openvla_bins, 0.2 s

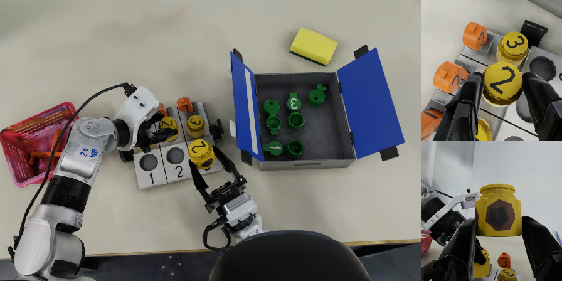R -11 30 561, -51 -85 -13, 85 -52 10, 40. L -92 -33 676, 62 -18 76, 63 69 -35, 31. Camera 682, 0 -41 -91

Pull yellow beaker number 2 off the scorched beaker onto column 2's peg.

128 128 128 128 128 128 0 128 129 132 128 128 128 0
